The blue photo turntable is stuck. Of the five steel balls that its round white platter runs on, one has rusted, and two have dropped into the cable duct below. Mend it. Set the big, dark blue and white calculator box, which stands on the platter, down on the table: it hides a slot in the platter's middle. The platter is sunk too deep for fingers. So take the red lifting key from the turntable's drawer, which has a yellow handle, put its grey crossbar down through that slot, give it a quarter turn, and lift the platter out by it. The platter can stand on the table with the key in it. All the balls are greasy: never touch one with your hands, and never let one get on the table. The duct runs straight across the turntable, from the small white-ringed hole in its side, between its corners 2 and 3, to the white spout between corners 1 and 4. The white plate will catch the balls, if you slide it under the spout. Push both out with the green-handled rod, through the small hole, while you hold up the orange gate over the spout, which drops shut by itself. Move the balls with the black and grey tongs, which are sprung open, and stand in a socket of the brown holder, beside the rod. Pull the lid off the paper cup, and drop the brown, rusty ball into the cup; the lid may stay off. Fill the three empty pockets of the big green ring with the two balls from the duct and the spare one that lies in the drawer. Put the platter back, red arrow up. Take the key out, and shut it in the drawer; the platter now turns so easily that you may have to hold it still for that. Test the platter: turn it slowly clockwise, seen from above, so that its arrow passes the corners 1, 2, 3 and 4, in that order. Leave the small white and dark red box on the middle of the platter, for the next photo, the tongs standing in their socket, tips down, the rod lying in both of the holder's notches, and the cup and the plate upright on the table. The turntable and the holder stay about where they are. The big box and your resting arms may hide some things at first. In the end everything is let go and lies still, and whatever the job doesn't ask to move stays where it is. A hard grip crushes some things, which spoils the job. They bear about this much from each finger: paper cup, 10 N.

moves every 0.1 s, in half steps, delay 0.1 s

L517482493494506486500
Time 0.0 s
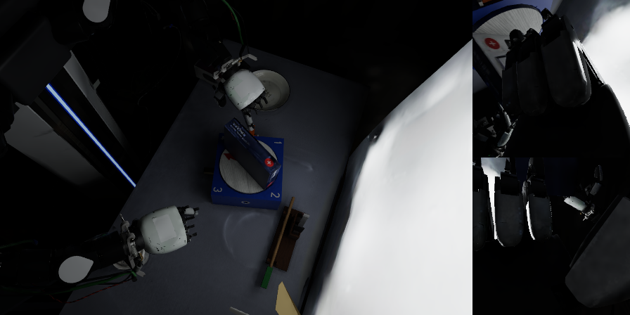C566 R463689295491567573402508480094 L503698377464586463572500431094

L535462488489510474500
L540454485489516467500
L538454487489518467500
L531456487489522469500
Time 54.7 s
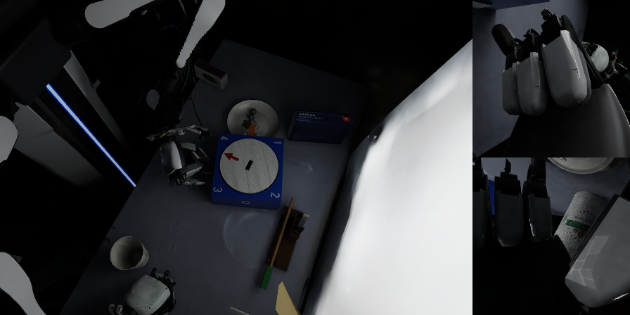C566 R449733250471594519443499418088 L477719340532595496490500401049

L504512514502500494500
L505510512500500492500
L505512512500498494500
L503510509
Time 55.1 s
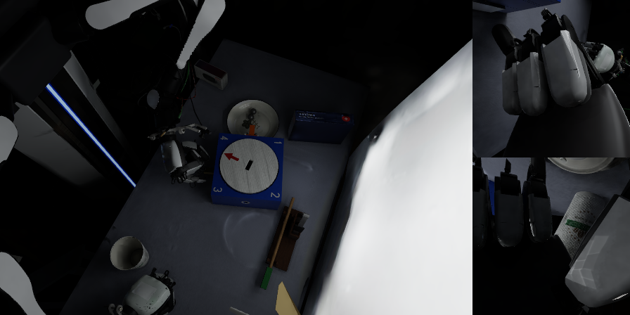C566 R449733250471594519443499418088 L477721343536593497490501401049

L503506505
hold
hold
hold
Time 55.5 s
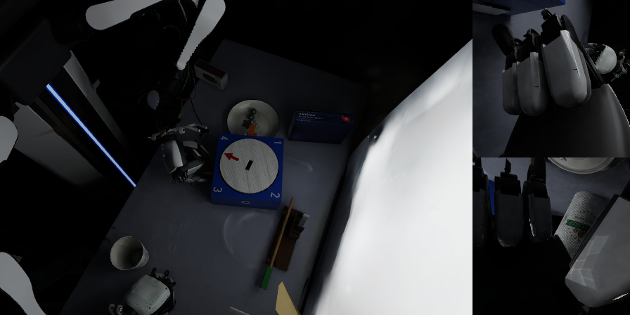C566 R449733250471594519443499418088 L478722343537593497490501400049

R500482500 L504512499
R500468500 L508522500
R498460499 L512526502
R502464492 L508518502
R505464485 L506514500
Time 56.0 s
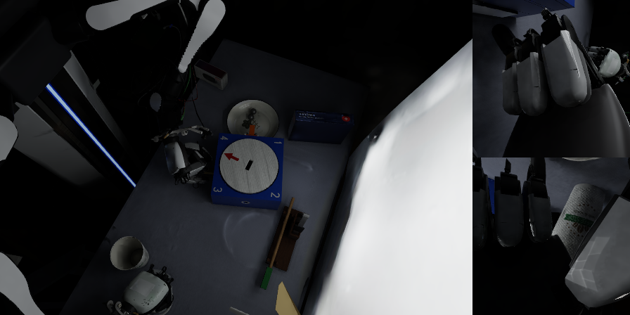C566 R448731252469593520444499417089 L479726343537593497491500400049

R503466484 L504512499
R503466484 L506514500
R503466484 L506512500
R503468484 L504512499
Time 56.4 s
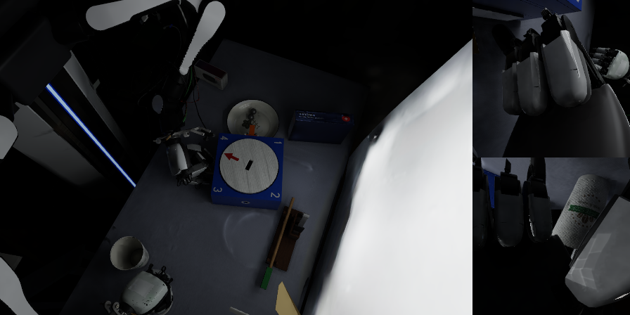C566 R448727252469593520444500417089 L481728343537593497491500400049

R502468486 L504512499
R502470486 L504512501
R504476487 L504508501501502498460
R502482486 L502504501501502498460
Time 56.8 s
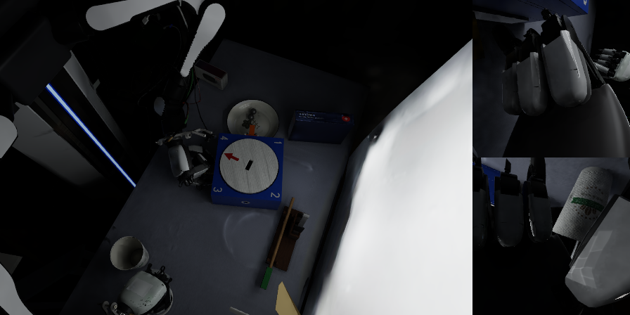C566 R448724252470593520444500417089 L481730343537593497491500400043

R502486486 L500500500500500500466
R502486488 L499500502500500500485
R502486486 L498500499500500500490
R502486488 L500500500500500500490
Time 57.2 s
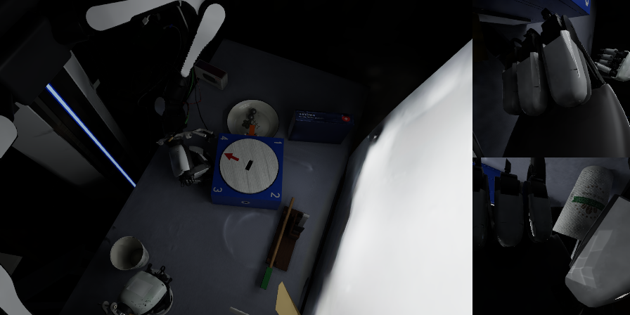C566 R449724252470593520444500417089 L482730343538592497491500400015

R502488488 L498500499500500500490
R500492492
R501498498
hold
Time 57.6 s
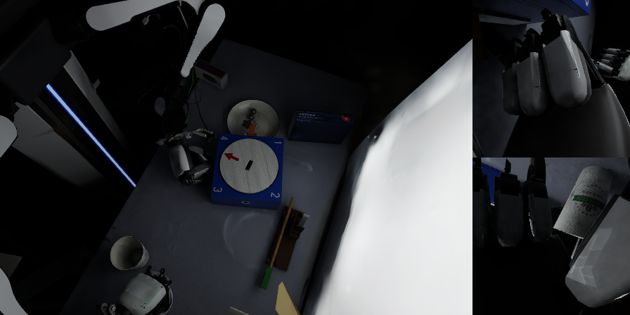C566 R449723250470594519443499418089 L482730343538592497491500400015

hold
L479500502500500506490
L457500503502500513490
L434498505503502524490
L421496505502502534490
L446496504501502523490
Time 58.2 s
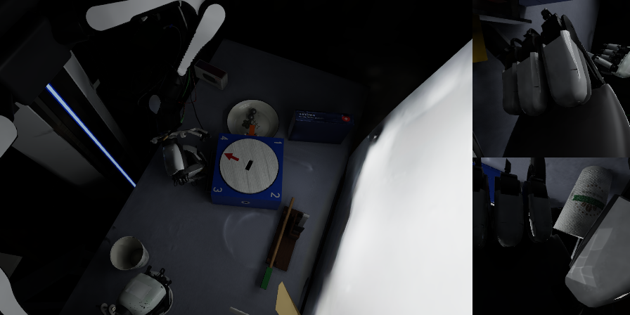C566 R449722250470594519443499418089 L474730344529596498491501400015

L453496504502502521490
L455498505502502521490
L451498504504502522490
L468498503502502513490
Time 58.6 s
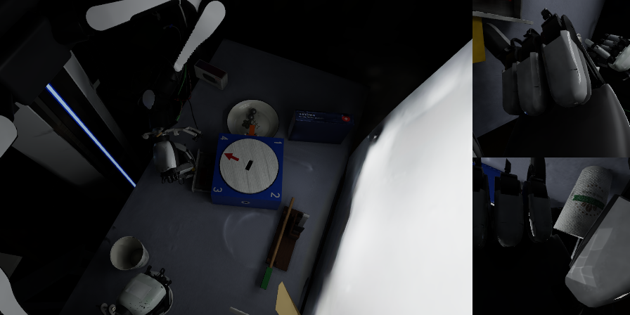C566 R449722250470594519443499418089 L465730345514599499490500400015

L474496502500502513490
L476498503500500513490
L474498502501500511490
L479496502501500509490
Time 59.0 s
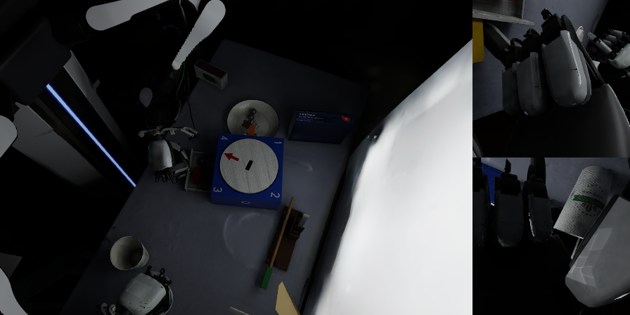C566 R449722250470594519443499418089 L460730346505600500490500400015

L481496500501500509490
L481496500500502508490
L483496501500502508490
L483496501500502506490
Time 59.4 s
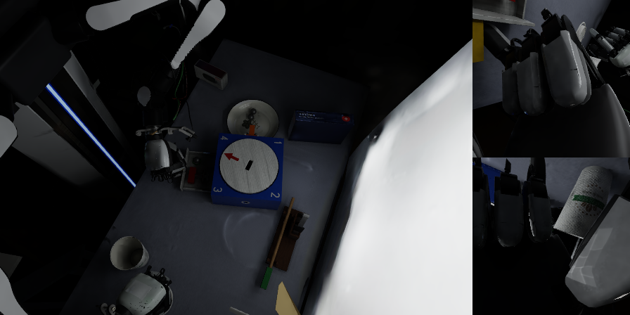C566 R449722250470594519443499418089 L457730346499600501491501400015

L487496500
L492496500
L494496500
L494496500
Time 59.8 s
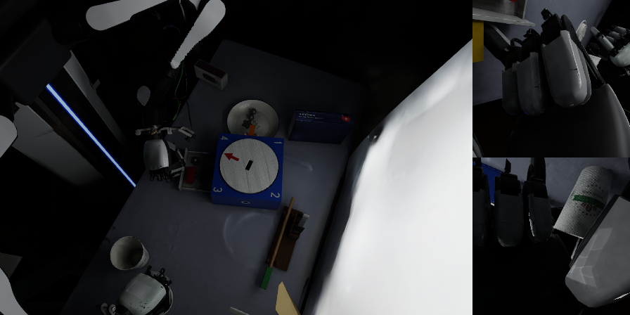C566 R449722250470594519443499418089 L456730346498600501490501400015

L494496500
L494496500
L494496500
L494496498
L494498498
L497498497
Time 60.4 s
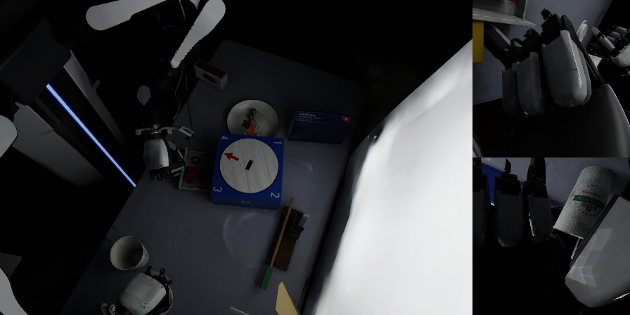C566 R449722250470594519443499418089 L456730347498600502490501400015

L497498497
L497498497
L497498497
L497498497
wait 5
L498498499499500502540
L498498499499500502540
L498498499500500500531
L516512509505496497518
L520512510505496497511
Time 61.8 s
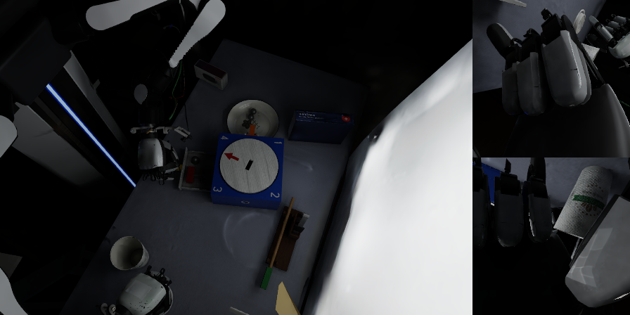C566 R449722250470594519443499418089 L452728345495600499488499401038

L517508507503496497507
L511504505501498498506
L503502503500500500505
L502502501501500498505
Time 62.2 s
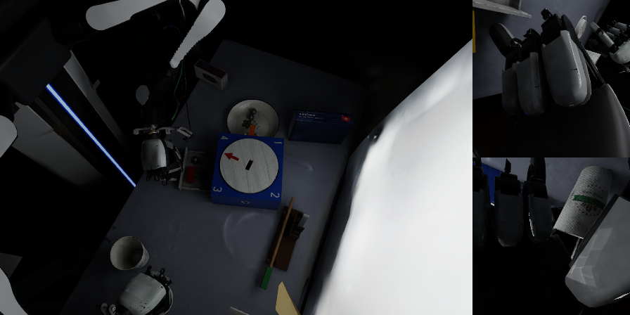C566 R449722250470594519443499418089 L454729346496600500489500401043

L505480497509502499505
L509456492517506499500
L513444479521514498500
L513450473525518499500
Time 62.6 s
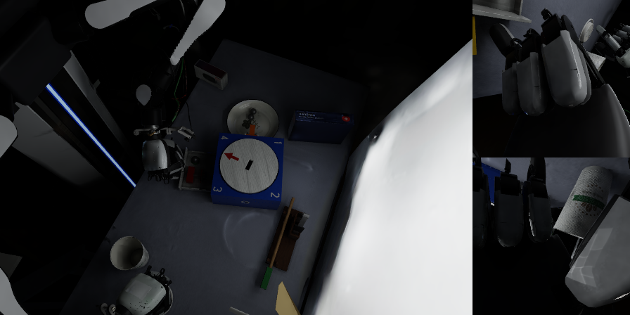C566 R449722250470594519443499418089 L456726346499599511487511401044

L518464474524520505500
L527468473518522510500
L542480480503522509500
L552488483491520510500
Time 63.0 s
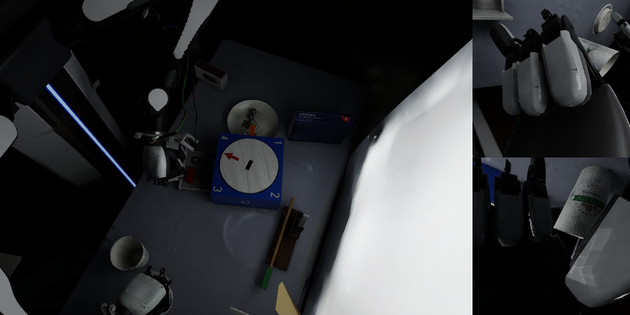C566 R449722250470594519443499418089 L459719342500596527470525408044

L554498494481518507500
L548504500472512508500
L542508505472512504500
L538508506475508501500
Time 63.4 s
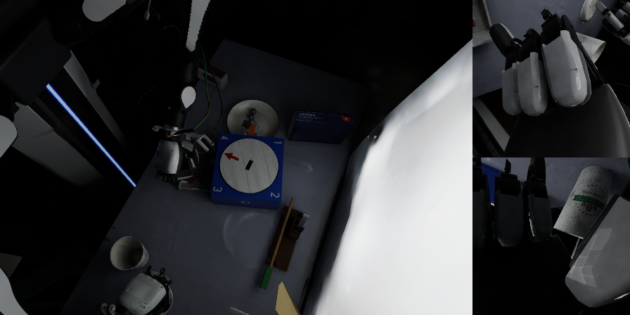C566 R449722250470594519443499418089 L468718340499599513456511411044

L526506504481502500500
L516510501488498498500
L511514499495496496500
L506516500497494497500
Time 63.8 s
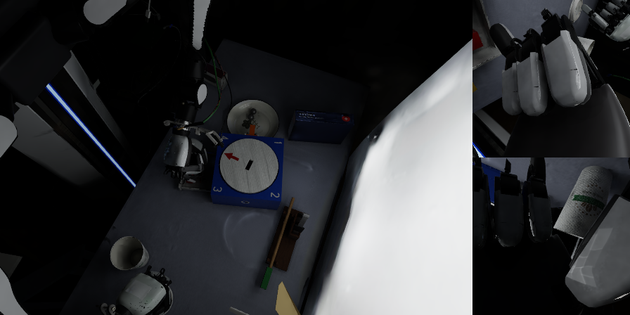C566 R449722250470594519443499418089 L474720340502600501455502410044

L503514497497494497500
L501516498497494497500
L501514496
L498510499
